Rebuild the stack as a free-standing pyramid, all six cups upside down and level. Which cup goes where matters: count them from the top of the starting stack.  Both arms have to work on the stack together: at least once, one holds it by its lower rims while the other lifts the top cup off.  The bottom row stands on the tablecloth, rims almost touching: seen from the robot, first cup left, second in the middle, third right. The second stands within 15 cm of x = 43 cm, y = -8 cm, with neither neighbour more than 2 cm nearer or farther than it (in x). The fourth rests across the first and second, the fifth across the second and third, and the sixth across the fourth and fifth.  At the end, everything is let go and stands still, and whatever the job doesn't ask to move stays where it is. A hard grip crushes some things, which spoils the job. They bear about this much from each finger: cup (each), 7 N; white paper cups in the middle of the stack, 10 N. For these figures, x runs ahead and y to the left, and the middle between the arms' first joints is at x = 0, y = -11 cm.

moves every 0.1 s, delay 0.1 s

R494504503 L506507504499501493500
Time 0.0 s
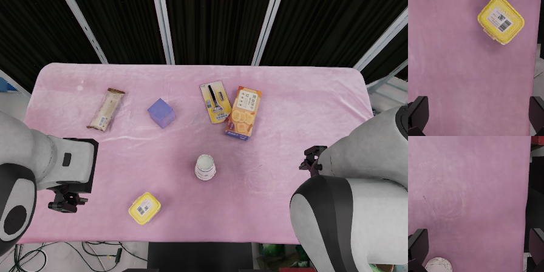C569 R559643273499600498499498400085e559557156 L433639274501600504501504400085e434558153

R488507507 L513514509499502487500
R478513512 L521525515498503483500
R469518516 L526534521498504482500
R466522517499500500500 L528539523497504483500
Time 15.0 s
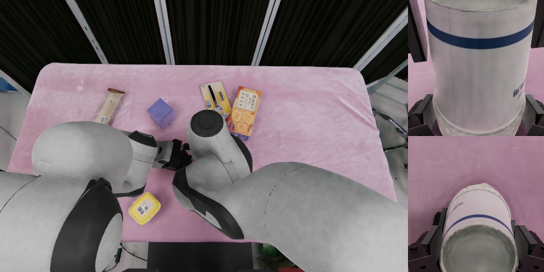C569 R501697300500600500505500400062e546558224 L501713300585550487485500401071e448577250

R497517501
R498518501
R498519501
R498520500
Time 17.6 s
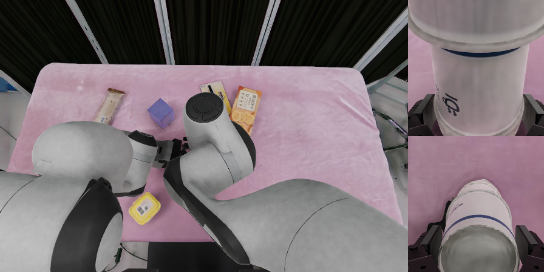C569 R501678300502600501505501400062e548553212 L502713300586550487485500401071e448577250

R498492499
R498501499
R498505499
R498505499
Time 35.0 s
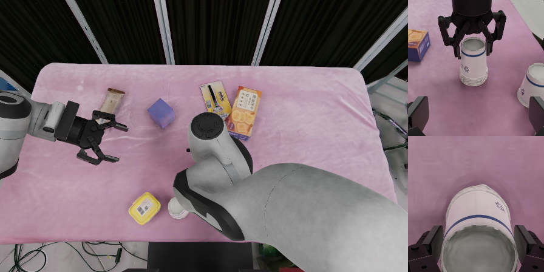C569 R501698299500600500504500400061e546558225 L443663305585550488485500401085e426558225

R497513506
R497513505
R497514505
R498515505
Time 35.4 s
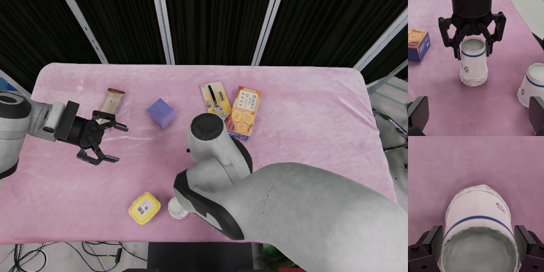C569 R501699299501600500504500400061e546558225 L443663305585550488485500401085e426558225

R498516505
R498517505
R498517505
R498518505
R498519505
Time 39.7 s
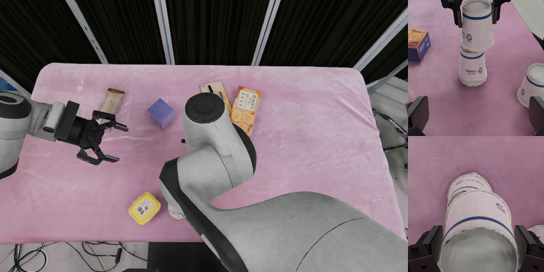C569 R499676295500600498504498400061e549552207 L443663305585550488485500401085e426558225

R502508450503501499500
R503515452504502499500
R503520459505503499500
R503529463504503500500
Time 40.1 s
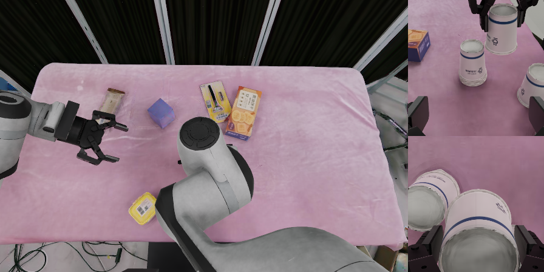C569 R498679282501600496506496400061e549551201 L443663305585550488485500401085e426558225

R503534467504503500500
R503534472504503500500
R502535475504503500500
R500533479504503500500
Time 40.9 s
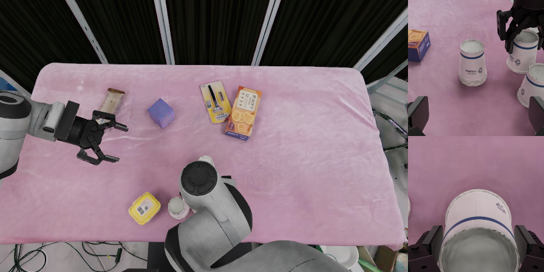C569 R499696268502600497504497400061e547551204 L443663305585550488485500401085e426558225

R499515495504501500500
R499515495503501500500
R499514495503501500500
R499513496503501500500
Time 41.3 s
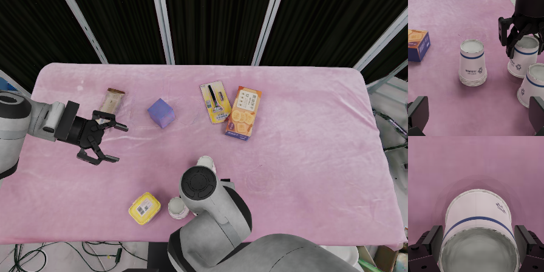C569 R499700267502600498504497400061e546552207 L443663305585550488485500401085e426558225

R500513496503501501500
R500512497503502501500
R501509498503502501500
R502506498503501500500
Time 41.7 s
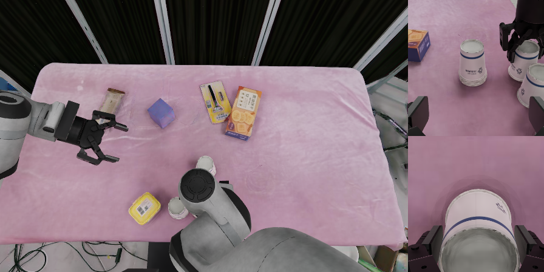C569 R498703267502600498504498400061e545553210 L443663305585550488485500401085e426558225

R502504499503501500500
R502503499503501500500
R502502500503501501500
R502502498
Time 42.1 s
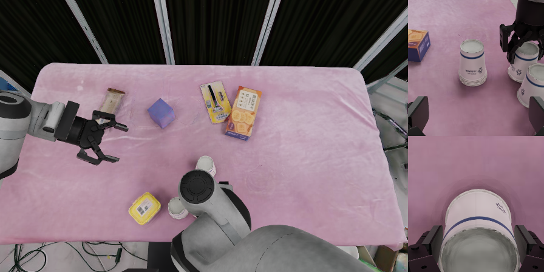C569 R498703267502600498503498400061e545553211 L443663305585550488485500401085e426558225

R501502497
R500501497
hold
hold
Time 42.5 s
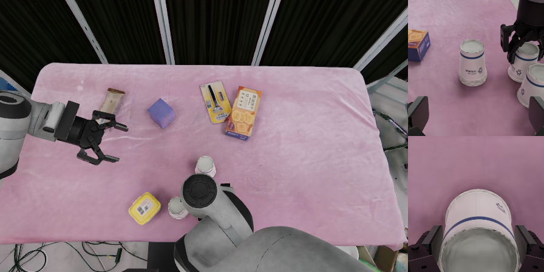C569 R499704266501600500503500400061e545553211 L443663305585550488485500401085e426558225

hold
R501498501
R501499501
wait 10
R500499501500500500524
R500499500500500500524
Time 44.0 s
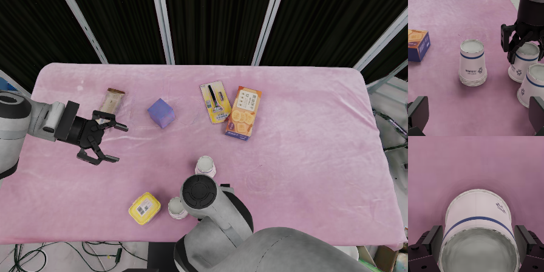C569 R498704266501600500503500400063e545553211 L443663305585550488485500401085e426558225

R500499500500500500521
R500500500500500500511
hold
hold
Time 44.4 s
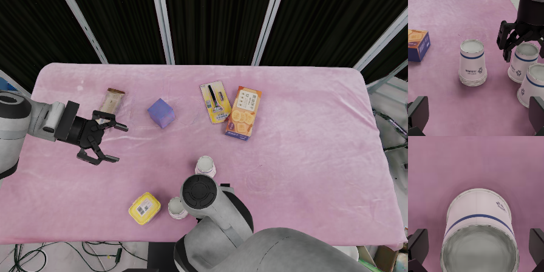C569 R498704266501600501503500400085e545553211 L443663305585550488485500401085e426558225

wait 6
R500493499
R500485499
R500468499
R501453499
R501445501
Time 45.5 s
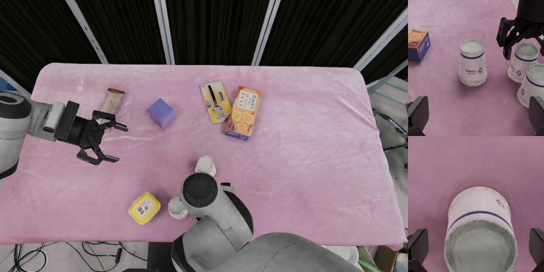C569 R498701267501600500502500400085e546552207 L443663305585550488485500401085e426558225

R500441503
R499453514
R500467525
R501483536
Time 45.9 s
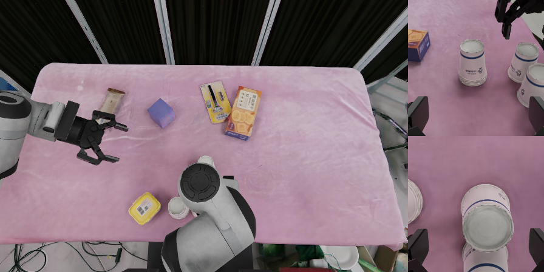C569 R499686270502600502502502400085e549550194 L443663305585550488485500401085e426558225

R502495544497500501500
R503503548497500501500
R502508551496499500500
R501511549496499500500
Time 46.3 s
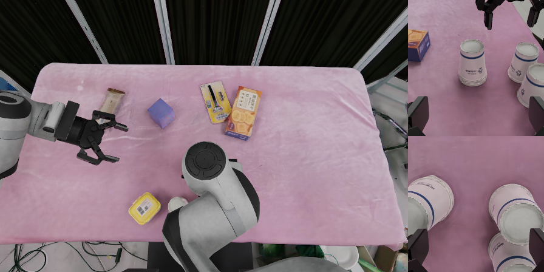C569 R500681280500600504502504400085e550550197 L443663305585550488485500401085e426558225

R499511545496499500500
R498510535496499500500
R497513527496499500500
R497514522497499499500
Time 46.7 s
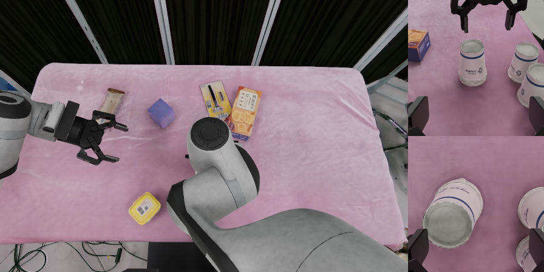C569 R501683292499600503501503400085e549552207 L443663305585550488485500401085e426558225

R498515518497499499500
R499515517
R499514516
R499512514
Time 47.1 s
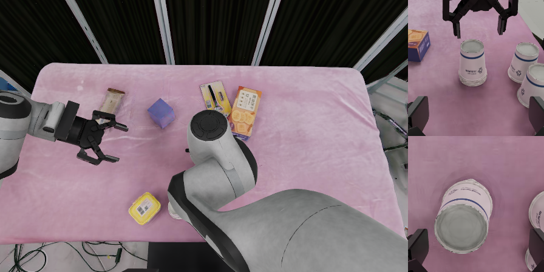C569 R501685295500600501502501400085e548553212 L443663305585550488485500401085e426558225

R498512512
R498512511
R498513511
R497512511
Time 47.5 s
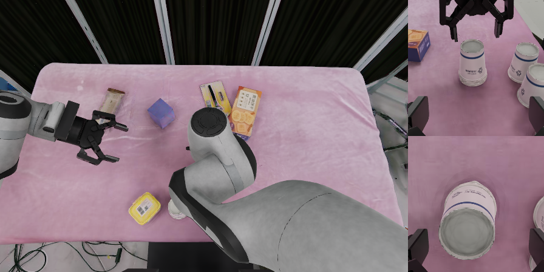C569 R501688296500600500503500400085e548554215 L443663305585550488485500401085e426558225

R497510510
R497508510
R497507509
R497506509
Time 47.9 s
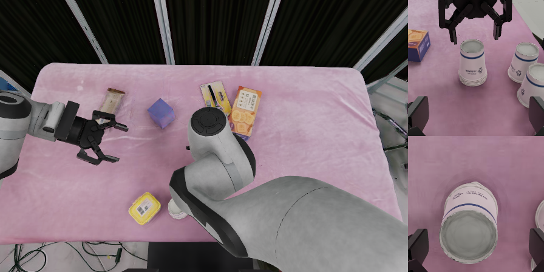C569 R501689297500600500503500400085e547554217 L443663305585550488485500401085e426558225

R497506508
R498506507
R498505505
R499503503
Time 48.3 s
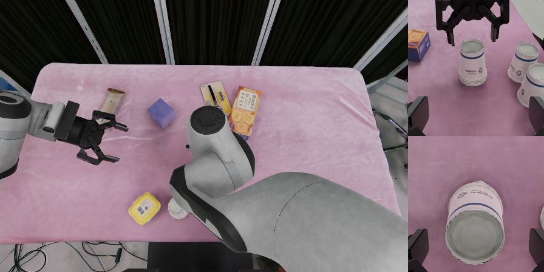C569 R501690299500600500503500400085e547555219 L443663305585550488485500401085e426558225

hold
hold
R500498499
R501498499
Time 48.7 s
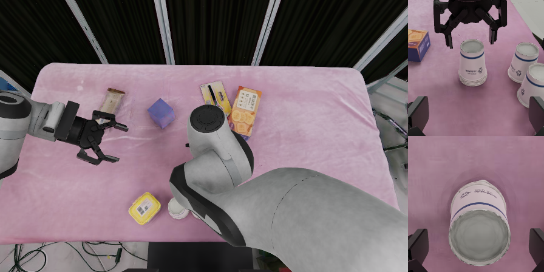C569 R501691300500600500502500400085e547556220 L443663305585550488485500401085e426558225

R501498498
R501498498
R501498498
R501498498
R501498498
R501498498
R501498498
R501498498
R501499498
R501499498
R501500497
R501500497
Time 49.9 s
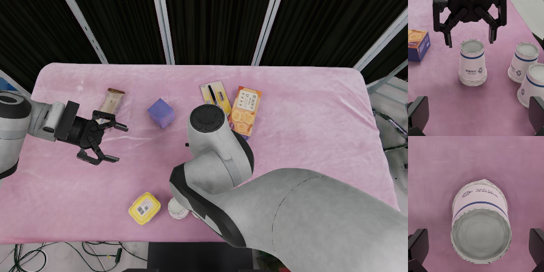C569 R501691300500600500502500400085e547556220 L443663305585550488485500401085e426558225

R501500498
hold
hold
hold
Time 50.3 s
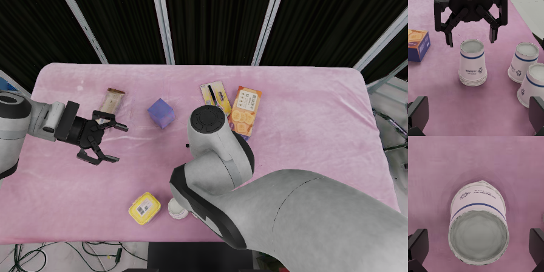C569 R501691299500600500502500400085e547555220 L443663305585550488485500401085e426558225

hold
R499503500500500500474
R498506500500500500474
R498508500500500500478
R498511501500500500488
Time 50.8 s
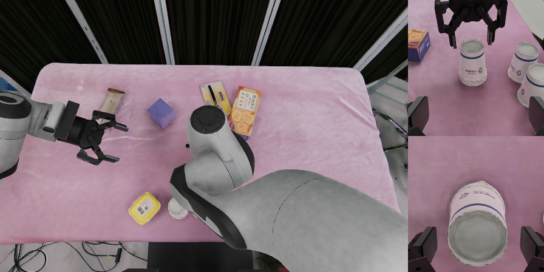C569 R501691299500600500502500400066e547555219 L443663305585550488485500401085e426558225

R497513502
R496514503
R495516504
R495517504
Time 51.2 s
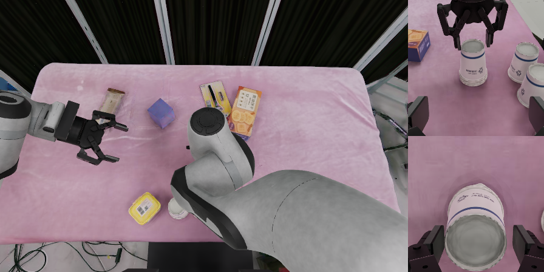C569 R502692298501600500503500400059e547556220 L443663305585550488485500401085e426558225

R495517505
R495518505
R495518505
R496517505
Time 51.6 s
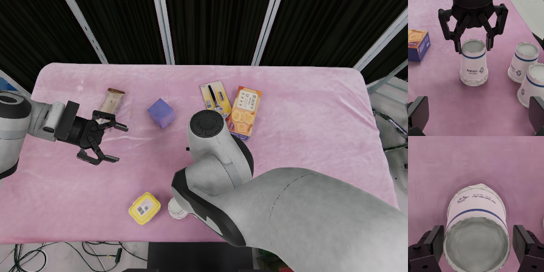C569 R501695298501600499503499400059e547556222 L443663305585550488485500401085e426558225

R496516506
R497514506
R497513506
R497512506
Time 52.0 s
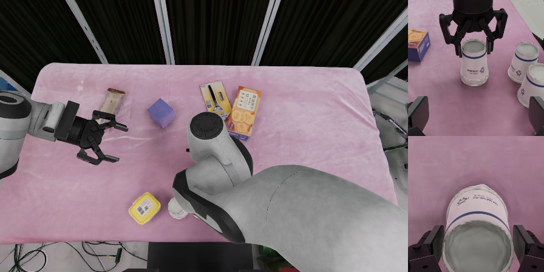C569 R501697298501600499503499400059e546557224 L443663305585550488485500401085e426558225

R496512506
R496512506
R496513506
R496513506
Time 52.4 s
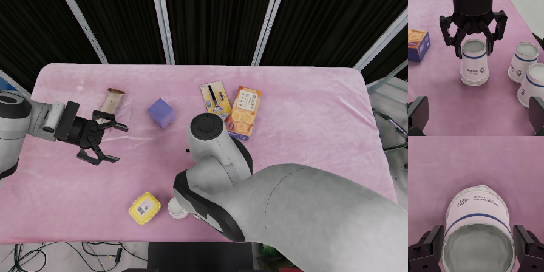C569 R501698298501600499503499400059e546558224 L443663305585550488485500401085e426558225

R496513506
R496513506
R496513506
R496513506
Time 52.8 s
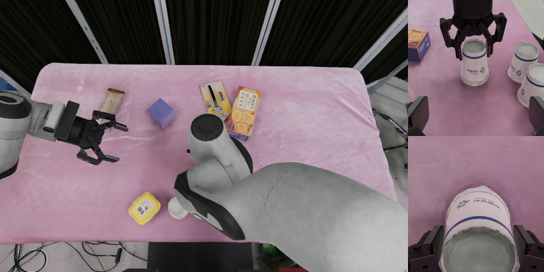C569 R501699298501600499503499400059e546558225 L443663305585550488485500401085e426558225

R496513505
R496514505
R496515505
R496516505
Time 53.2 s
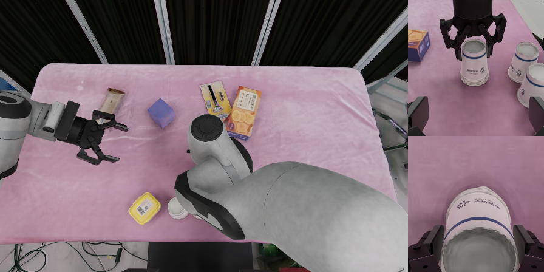C569 R501700298501600500503500400059e546558226 L443663305585550488485500401085e426558225

R496517505
R496518505
R496519505
R496519505
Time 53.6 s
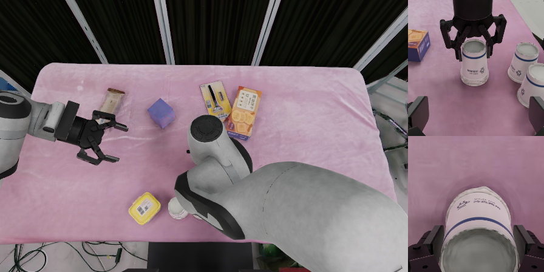C569 R501700298501600500503500400059e546558226 L443663305585550488485500401085e426558225

R500500500500500500500
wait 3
R500499500
R500498500
R500495500
R500492500
R499487499
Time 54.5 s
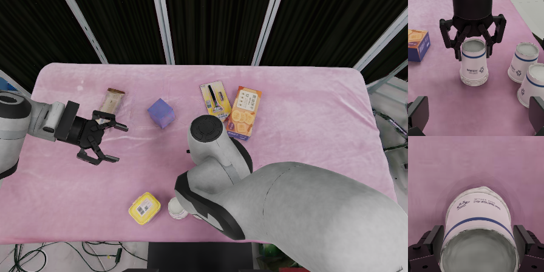C569 R501700298501600500503500400059e546558225 L443663305585550488485500401085e426558225

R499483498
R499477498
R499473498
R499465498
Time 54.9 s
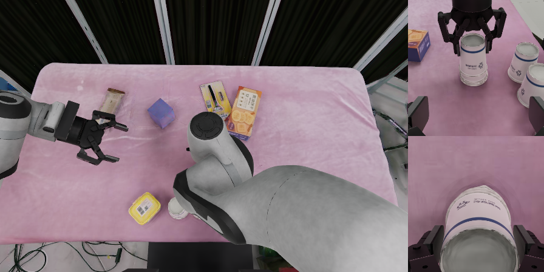C569 R502695299502600501502501400059e546557222 L443663305585550488485500401085e426558225

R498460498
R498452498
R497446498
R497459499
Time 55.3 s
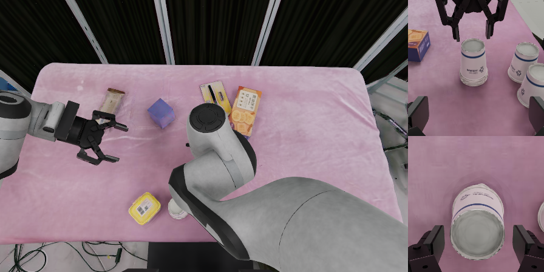C569 R502684298502600501501501400059e548554214 L443663305585550488485500401085e426558225

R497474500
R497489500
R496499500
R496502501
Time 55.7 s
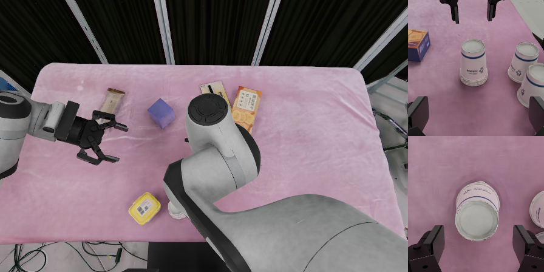C569 R502675298502600502502502400059e549552207 L443663305585550488485500401085e426558225

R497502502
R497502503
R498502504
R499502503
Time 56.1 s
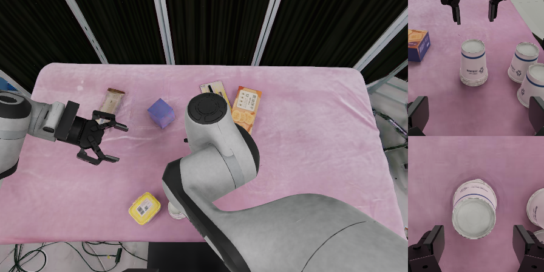C569 R501676297501600500503500400059e549552208 L443663305585550488485500401085e426558225

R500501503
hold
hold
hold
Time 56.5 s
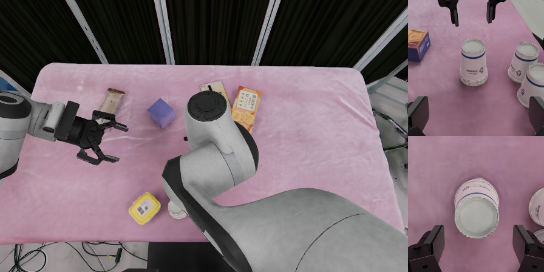C569 R501676298501600500503500400059e549552209 L443663305585550488485500401085e426558225

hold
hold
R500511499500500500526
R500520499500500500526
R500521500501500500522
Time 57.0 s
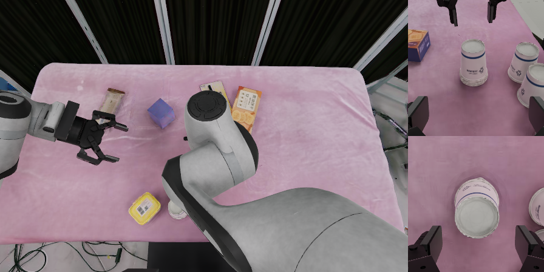C569 R501677298501600499503499400067e549552210 L443663305585550488485500401085e426558225

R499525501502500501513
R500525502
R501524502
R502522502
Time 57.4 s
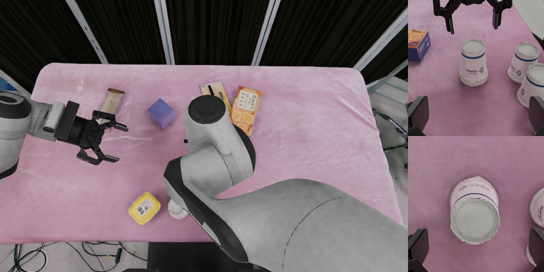C569 R500682298500600498503498400085e548553214 L443663305585550488485500401085e426558225

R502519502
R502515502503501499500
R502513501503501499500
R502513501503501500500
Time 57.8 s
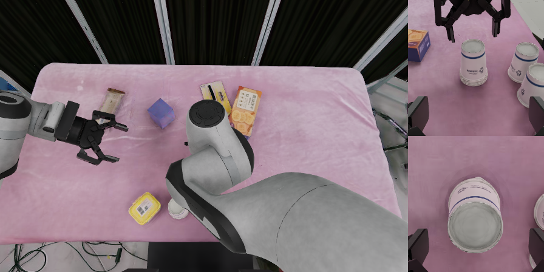C569 R500687298500600497504497400085e547555217 L443663305585550488485500401085e426558225

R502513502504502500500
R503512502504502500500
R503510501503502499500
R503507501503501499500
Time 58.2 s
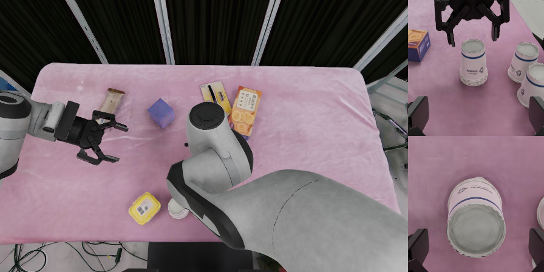C569 R500689298500600497504497400085e547555219 L443663305585550488485500401085e426558225

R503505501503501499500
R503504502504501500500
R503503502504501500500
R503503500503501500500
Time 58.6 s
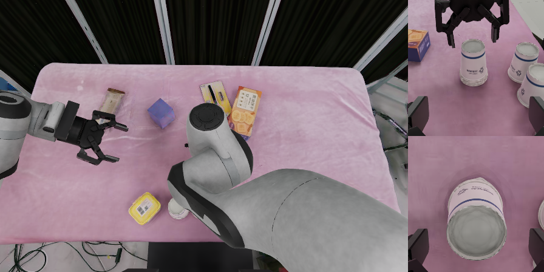C569 R500690298500600498504498400085e547555219 L443663305585550488485500401085e426558225

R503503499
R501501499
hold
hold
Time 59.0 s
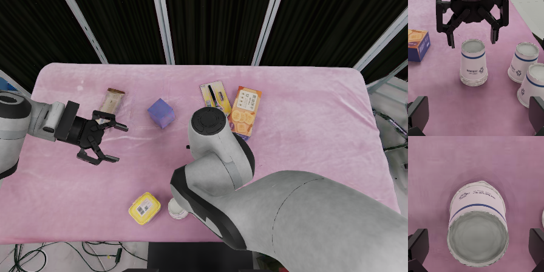C569 R501691298500600500503500400085e547555219 L443663305585550488485500401085e426558225

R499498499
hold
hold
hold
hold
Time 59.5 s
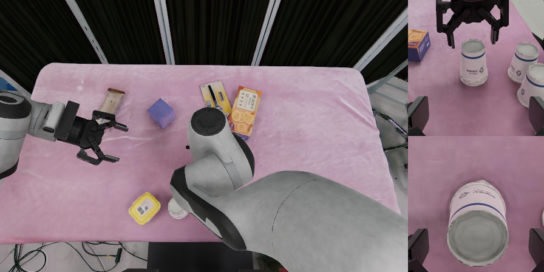C569 R501691298500600500503500400085e547555219 L443663305585550488485500401085e426558225

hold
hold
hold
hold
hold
